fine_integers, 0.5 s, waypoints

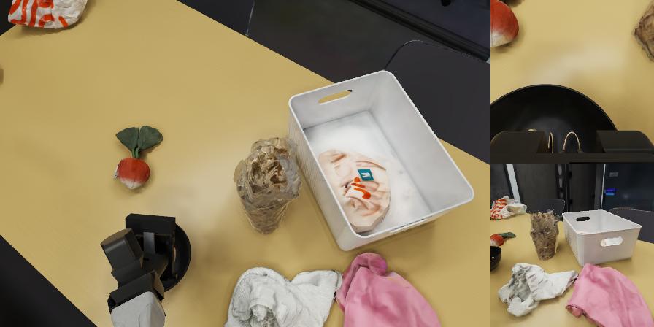R 212 253 45, 60 25 -76, 42 -91 4, 11. Camera 157 4 863, 39 24 -89, 51 -86 -1
21213,25286,4489,-27777,-6283,-10264,1123

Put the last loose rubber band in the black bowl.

21327,26155,3598,-27367,-6381,-10447,542
